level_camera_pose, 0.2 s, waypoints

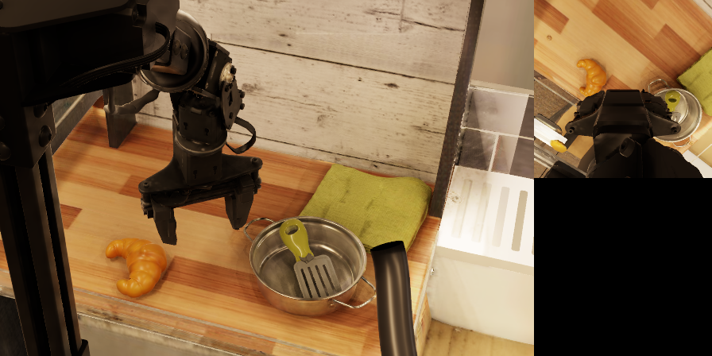R -55 499 515, -6 99 11, 94 2 34, 48. Camera 564, 0 66 75, 100 0 0
R486625379494599511594502534048

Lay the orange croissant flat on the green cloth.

R476625379498600503593501536049
